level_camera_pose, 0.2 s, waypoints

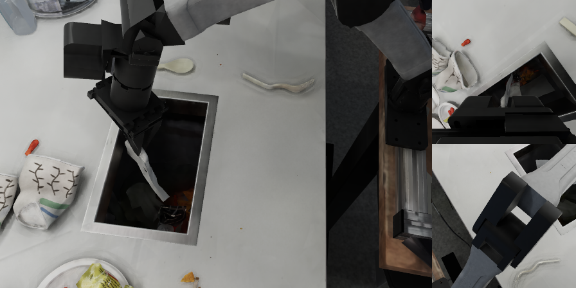R -126 604 314, -29 95 -9, 67 27 69, 7. Camera 650, 0 88 47, 100 0 0
R469651328471595491567527569007

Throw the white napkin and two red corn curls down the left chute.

R469649329471595492567526569000
